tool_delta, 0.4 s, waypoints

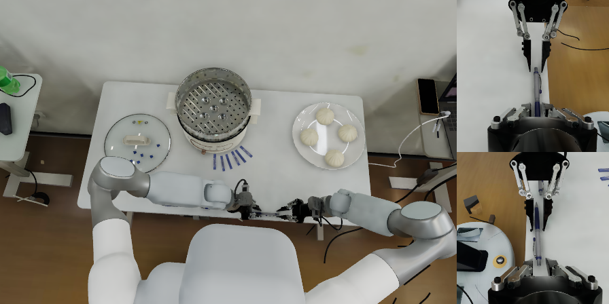R 220 1366 256, -65 76 4, 6 0 100, 21. L 143 1370 259, 57 82 -4, -6 0 -100, 21. Camera 1381, 1 93 35, 100 -1 0

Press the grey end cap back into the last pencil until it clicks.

R514500463498496503515 L504497466502499498516
